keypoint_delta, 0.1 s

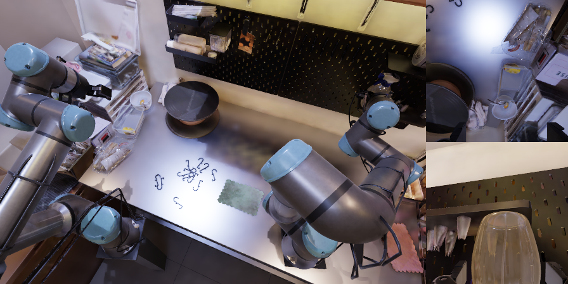R 636 656 654, 50 47 73, -83 0 56, 87. L -410 602 597, 4 87 49, -100 2 6, 88. Camera 1038, 0 83 56, 100 0 0

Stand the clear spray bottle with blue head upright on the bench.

R504503508500500500499500500
